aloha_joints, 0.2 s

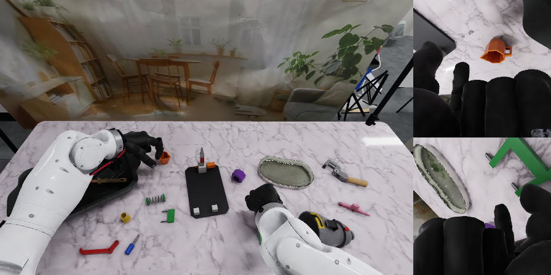R joints -84 -45 41 -115 -93 18 45, 388 -180 63, 1 -14 -99, -100 -3 0, 25, tips -17 -131 186, -2 -167 194, -24 -135 99, -2 -129 88, 10 -129 84. L joints 63 -66 -72 -72 48 -23 -40, 538 154 115, -30 -62 -72, 95 -12 -29, 24, tips -14 140 197, -1 166 188, -23 135 90, -9 132 79, 7 126 76. Camera 96 -11 705, 68 0 -73, 0 -100 1
[1.092, -1.150, -1.254, -1.260, 0.837, -0.398, -0.690, 0.26, -0.014, 0.140, 0.197, -0.001, 0.166, 0.188, -0.023, 0.135, 0.090, -0.009, 0.132, 0.079, 0.007, 0.126, 0.076, -1.475, -0.794, 0.720, -2.005, -1.630, 0.317, 0.794, 0.26, -0.017, -0.131, 0.186, -0.002, -0.167, 0.194, -0.024, -0.135, 0.099, -0.002, -0.129, 0.088, 0.010, -0.129, 0.084]

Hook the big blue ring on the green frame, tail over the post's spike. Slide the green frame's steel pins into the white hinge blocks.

[1.017, -1.125, -1.215, -1.226, 0.835, -0.451, -0.802, 0.31, -0.014, 0.140, 0.197, -0.001, 0.166, 0.187, -0.023, 0.135, 0.090, -0.009, 0.132, 0.079, 0.007, 0.126, 0.076, -1.520, -0.758, 0.698, -2.052, -1.693, 0.352, 0.836, 0.29, -0.017, -0.131, 0.186, -0.002, -0.167, 0.194, -0.024, -0.135, 0.099, -0.002, -0.129, 0.088, 0.010, -0.129, 0.084]
